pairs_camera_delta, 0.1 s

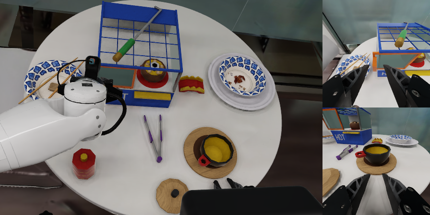R 178 215 905, -27 -54 79, 96 -9 27, 30. L -180 -79 836, -15 -40 90, 98 6 19, 35. Camera 856, 19 -52 -83

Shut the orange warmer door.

R: position x=+0 y=+0 z=+0 rotation rx=-0.1 ry=-0.1 rz=+0.1 grip=+1 | L: position x=+3 y=-1 z=+5 rotation rx=+0.1 ry=-0.2 rz=+0.1 grip=+1
